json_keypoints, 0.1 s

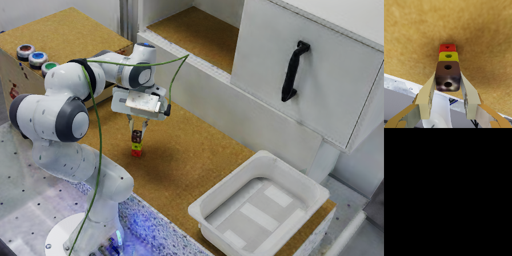R 256 98 94, -23 -13 -97, 52 -86 0, 35. Camera -634 -852 1275, 59 47 -66, 67 -74 7
{"arm": {"points": [283.2, 113.6, 209.6, 242.1, 121.5, 93.9, 270.3, 74.5, 93.6]}}

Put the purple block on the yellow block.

{"arm": {"points": [283.1, 113.8, 207.5, 251.1, 106.6, 91.6, 261.4, 89.4, 91.5]}}
